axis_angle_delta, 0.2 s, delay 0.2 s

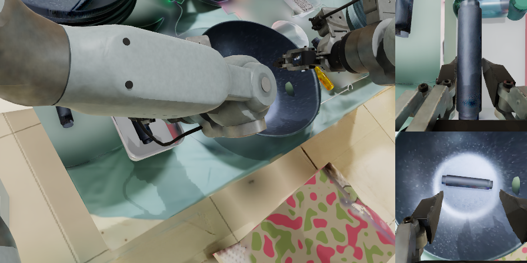R 561 -229 190, 50 4 -87, 9 -100 0, 59. L 503 68 70, 36 28 -89, 32 -93 -17, 26. Camera 152 197 701, 42 -33 -84, -15 -94 30

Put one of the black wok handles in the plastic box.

right position: 0.0 0.0 0.0; gripper: 6.0
left position: -0.3 0.9 -4.0; rotation: 0.63 0.53 0.56 0.2; gripper: 1.4
